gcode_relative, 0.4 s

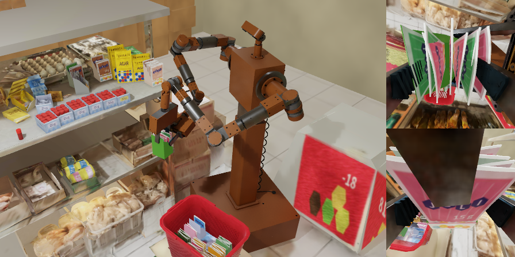R 551 129 -102, 78 54 -31, 57 -82 -1, 75. L 564 142 -69, 8 -11 -99, -81 -58 0, 68. Camera 906 1538 957, -28 -78 -56, -94 34 0

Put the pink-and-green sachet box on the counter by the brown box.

T1 G91 G1 X-0.1 Y0.3 Z0.2 A0.1 B-0.4 C0.0 S69.9
T2 G91 G1 X2.3 Y3.9 Z1.6 A0.3 B-0.2 C0.6 S78.8
